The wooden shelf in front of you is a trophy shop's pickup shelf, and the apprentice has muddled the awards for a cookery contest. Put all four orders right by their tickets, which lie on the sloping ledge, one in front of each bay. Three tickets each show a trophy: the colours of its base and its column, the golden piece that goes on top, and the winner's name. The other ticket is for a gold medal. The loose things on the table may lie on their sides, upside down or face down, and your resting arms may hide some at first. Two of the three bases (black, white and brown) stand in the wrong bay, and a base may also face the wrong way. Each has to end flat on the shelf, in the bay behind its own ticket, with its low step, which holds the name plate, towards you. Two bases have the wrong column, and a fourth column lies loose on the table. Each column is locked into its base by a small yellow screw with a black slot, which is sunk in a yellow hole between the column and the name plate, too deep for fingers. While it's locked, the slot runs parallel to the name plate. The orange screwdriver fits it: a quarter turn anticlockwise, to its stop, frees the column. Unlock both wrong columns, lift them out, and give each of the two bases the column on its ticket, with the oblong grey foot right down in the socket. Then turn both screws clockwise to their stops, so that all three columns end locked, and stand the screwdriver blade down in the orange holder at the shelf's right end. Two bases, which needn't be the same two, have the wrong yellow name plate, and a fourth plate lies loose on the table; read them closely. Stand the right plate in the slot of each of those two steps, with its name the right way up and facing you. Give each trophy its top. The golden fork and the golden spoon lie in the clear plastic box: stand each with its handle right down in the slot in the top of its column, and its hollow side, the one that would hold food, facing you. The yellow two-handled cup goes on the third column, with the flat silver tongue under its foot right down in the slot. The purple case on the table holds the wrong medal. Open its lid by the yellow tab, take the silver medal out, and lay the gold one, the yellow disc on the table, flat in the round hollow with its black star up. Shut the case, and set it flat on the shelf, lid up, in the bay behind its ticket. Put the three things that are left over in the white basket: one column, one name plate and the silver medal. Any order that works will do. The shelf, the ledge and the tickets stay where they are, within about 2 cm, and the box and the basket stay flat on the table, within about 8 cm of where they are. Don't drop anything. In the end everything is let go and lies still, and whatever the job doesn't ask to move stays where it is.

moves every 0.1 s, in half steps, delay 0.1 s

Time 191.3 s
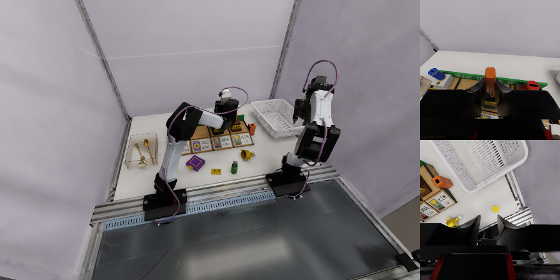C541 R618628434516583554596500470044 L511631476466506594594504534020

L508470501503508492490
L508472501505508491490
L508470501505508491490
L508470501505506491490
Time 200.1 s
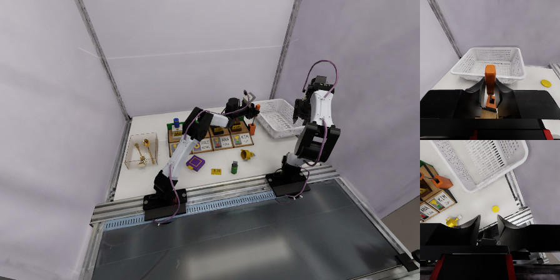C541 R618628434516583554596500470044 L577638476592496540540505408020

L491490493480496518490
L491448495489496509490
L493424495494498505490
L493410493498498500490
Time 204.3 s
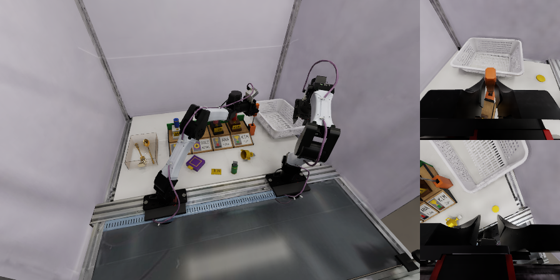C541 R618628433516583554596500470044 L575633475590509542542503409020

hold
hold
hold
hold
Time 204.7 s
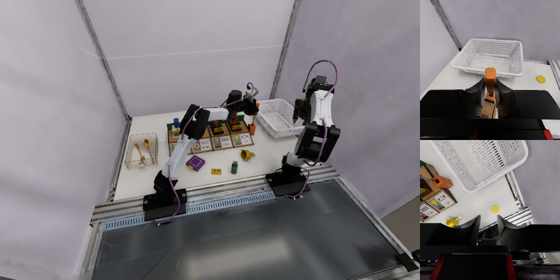C541 R618628433516583554596500470044 L575633476590508542542503409020

hold
L500504500
L500506500496500500490
L498508500
L500510498
L500512498
L500516498
L500522498
L500526498
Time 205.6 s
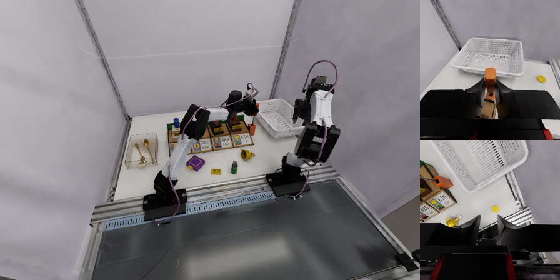C541 R618628433516583554596500470044 L575634476590509542542503409020

L500534498
L498540498
L498548496
L497556494
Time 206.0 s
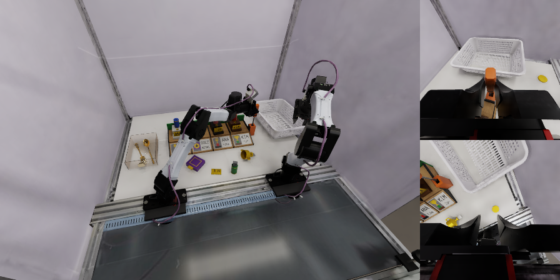C541 R618628433516583554596500470044 L576636476590508542542503409020

L497560494
L498558496
L498556496
L498556496
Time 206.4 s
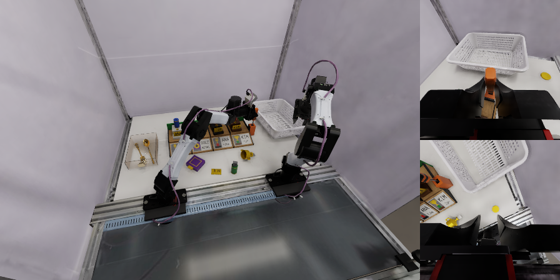C541 R618628433516583554596500470044 L576643476590509542542503409020

L500556496
L500556496
L498542496
L495530494
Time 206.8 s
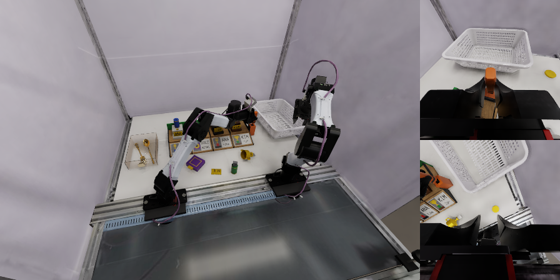C541 R618628433516583554596500470044 L576649476590509542542503409020

L495516494
L497510494
L497510492
L497512492
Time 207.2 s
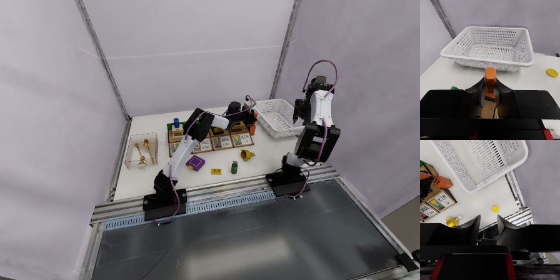C541 R618628433516583554596500470044 L576651476590509542542503409020

L495510494
L498506496
hold
hold
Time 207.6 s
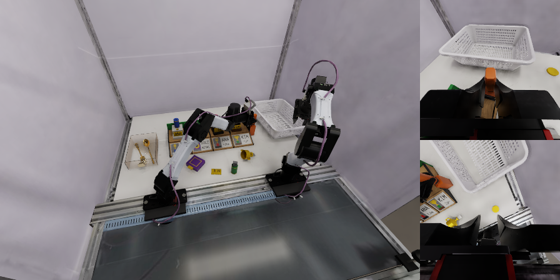C541 R618628433516583554596500470044 L575652476590509542542502409020

hold
R500500500500500500506 L500498498498500500519
R500500500500500500506 L500498500498500500519
R500500500500498500505 L500498500500500500518
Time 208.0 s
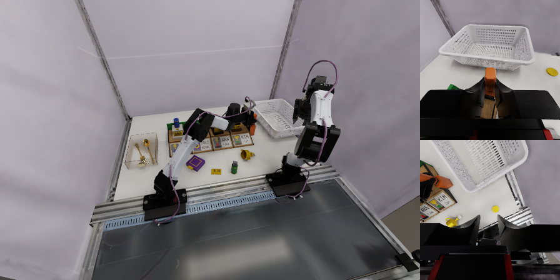C541 R618628433516583554596500470047 L575652476590509542542502409028

hold
hold
hold
hold
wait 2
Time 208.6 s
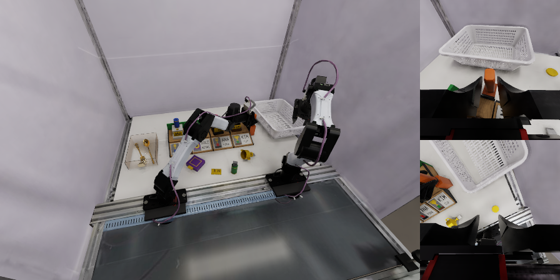C541 R618628433517583554596500470049 L575652476590509542542502409037

R477502516512502499500 L481494494
R457504532522506498500 L463490488502500500500
R418510550536502498500 L444488479500498500500
R400510562546504500500 L430464483504496498500
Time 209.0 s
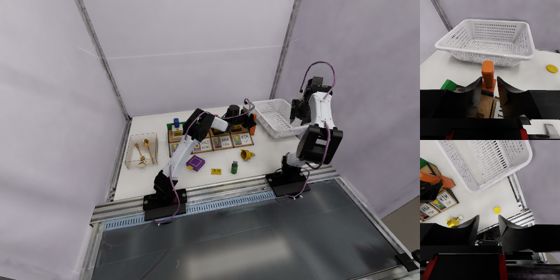C541 R614629435515580557597501474049 L573657473590513542542500409037

R381510574555502503500 L412438482502486496500
R371508583559502506500 L399436476496478498500
R358504588561502508500 L378442460486468503500
R350500591565502512500 L364446449481462508500
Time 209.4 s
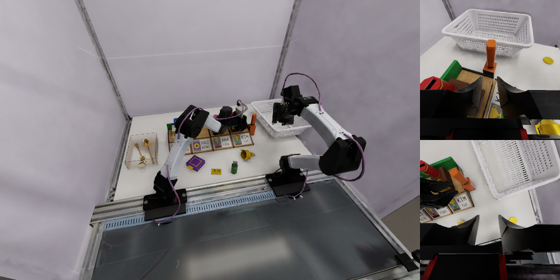C541 R591634442505568573599504490049 L559656468587518546548497412037

R346496589566500514500 L347454439475456510500
R344500588564500516500 L335464436469452515500
R353496583562500516500 L329480432466450517500
R357488576562498518500 L326494429460448520500
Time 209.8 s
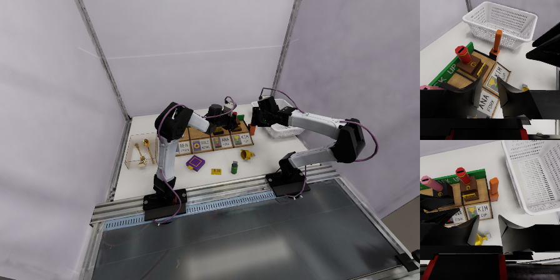C541 R566641451494551586600505504049 L538647457576526560563492423037

R368484569558498518500 L325504421458448522500
R374474565558496518500 L323512415454450523500
R379478558554496517500 L321516411454450525500
R382482552552494513500 L320518407452450525500
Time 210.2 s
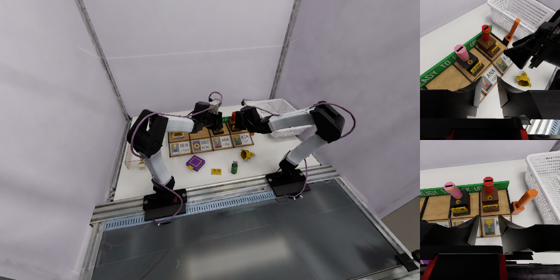C541 R544647460487533593599505513049 L513640446559539571580487441037

R390488545547492511500 L322522403450452525500
R393486541545492512500 L323524397450454525500
R401476538540492514500 L325526395448456525500
R405466535538494516500 L329520392448456523500
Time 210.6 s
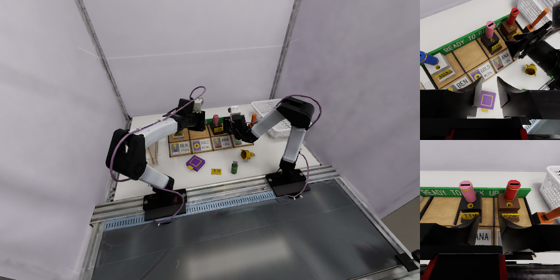C541 R528655466480520596598499521049 L488635435538553576592486464037

R428458527530496517500 L335508394452458521500
R446464519523498514500 L339490397456460520500
R463468512517500512500 L350482402462464518500
R467470509515500511500 L360482407464468518500
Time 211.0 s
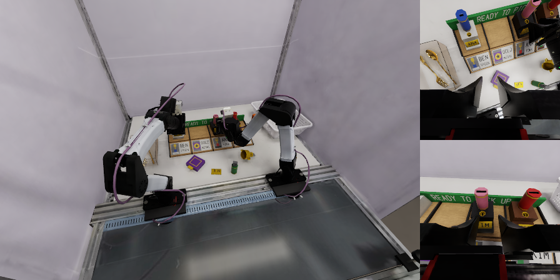C541 R518655470476508597597498524049 L458633421510569571599490495037

R468476505513498509500 L386486419467474513500
R470482505513498507500 L407488429471480509500
R476484502509500507500 L436490446477488506500
R478484500507500507500 L456492458480494504500
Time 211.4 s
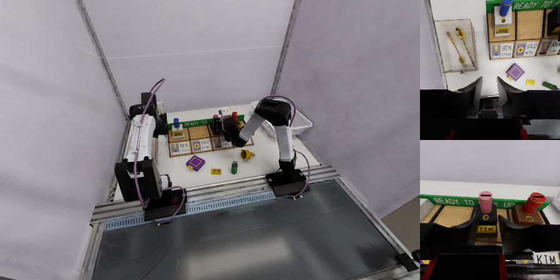C541 R516655471475505597597498525049 L441630413494576565599496513037

R482482498505500508500 L473498470484500502500
R484480500505500508500 L480498476486500499500
R486484499505500508500 L482496480488500499500
R486484497505500508500 L482492484490498499500
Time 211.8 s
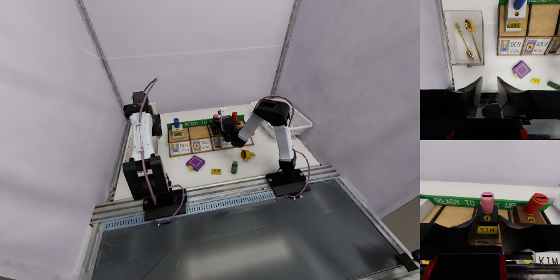C541 R515655471475504597597498525049 L435629409490579560598499519037

R488484497505500508500 L491494487492500499500
R490486497505500506500 L497496490494502499500
R494490499 L503498494494504499500
R500496502 L503496494496504498500
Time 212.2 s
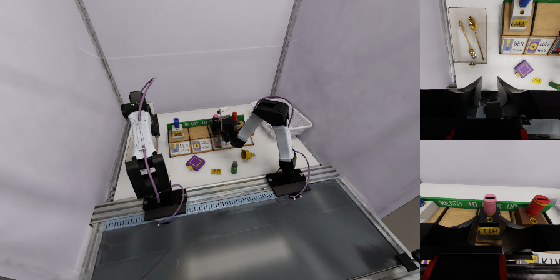C541 R513653471474502597597500526049 L433629408488580559598500521037

L504496496496504498500
L504496496496504498500
L504496496496504498500
hold
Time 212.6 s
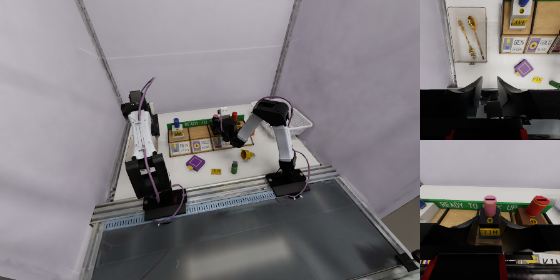C541 R513653471475501597597500525049 L433628408488581558598500519037

hold
hold
hold
hold
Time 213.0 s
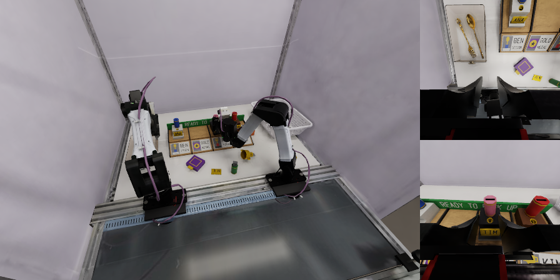C541 R513653471475501597597500525049 L434628407490582557598500518037

hold
R498502520498502498500
R496502541496502496500
R493500555496502496500
R493502557496500496500
R494508545496498496500
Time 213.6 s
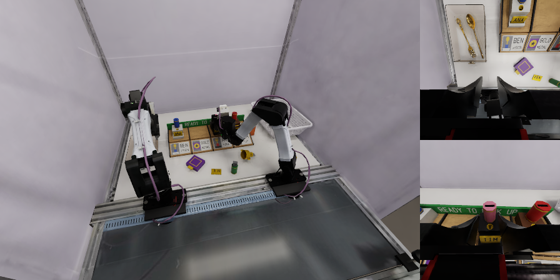C541 R513651477477500597597501523049 L434628407490582557598500518037

R489512535496496496500
R490510521496496496500
R489508511496496496500
R492506503496496496500
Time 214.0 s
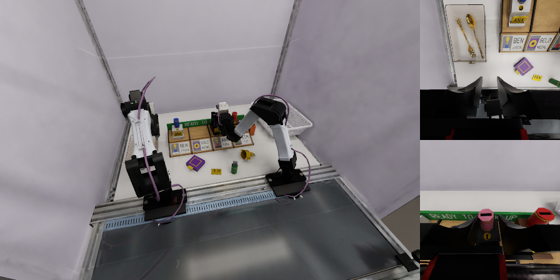C541 R512651482479500598598500521049 L434628407490582557598500518037

R494508501496496498500
R496506502
R496506502
R496504502
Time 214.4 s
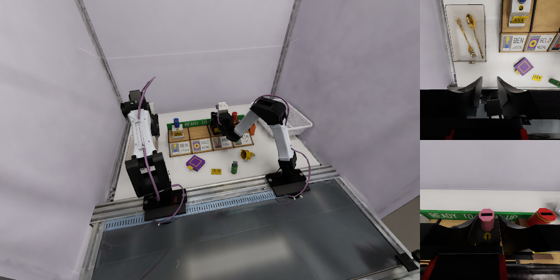C541 R512652482478502598598499522049 L434628407490582557598500518037

R496500500
hold
hold
hold
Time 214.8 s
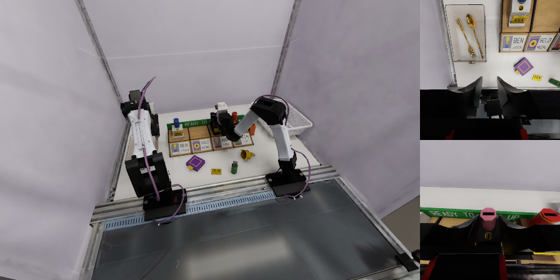C541 R511653482476503597597499524049 L434628407490582557598500518037

R502496502
R500496502
R500496500
R500496500
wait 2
R500498500502500500460
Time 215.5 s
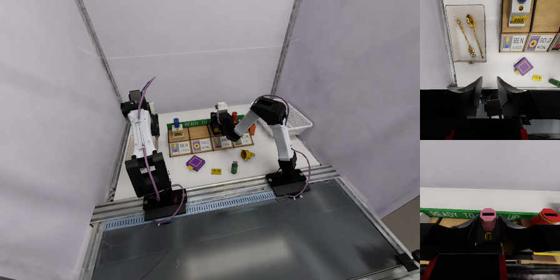C541 R511653482476503597597500524049 L434628407490582557598500518037

R500498500502500500460
R500498500502500500460
R502498500500500500469
R502498500500500500469
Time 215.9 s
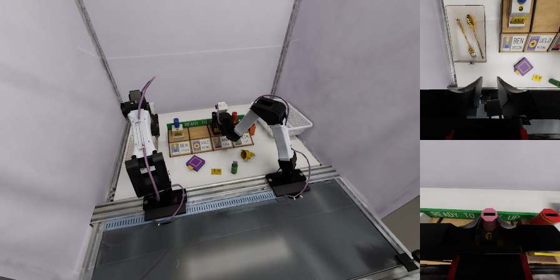C541 R511652482476503597597500524032 L434628407490582557598500518037

R502498500500500500469
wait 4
R500490500
R500484502500500498490
R500470504
R498454504
R498434504
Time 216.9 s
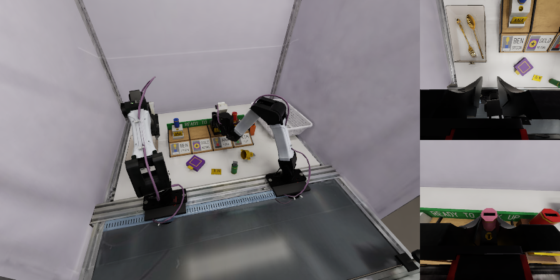C541 R511652482476504597597499524032 L434628407490581557598500518037

R500416504
R500412502
R500420502502500502490
R500446502
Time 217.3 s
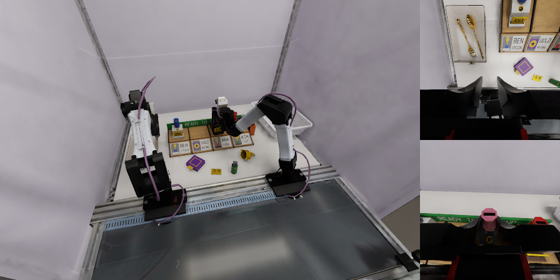C541 R511643482476503597597500524032 L434628407490581557598500518037

R500470502
R502484502
R500486500
R500482502
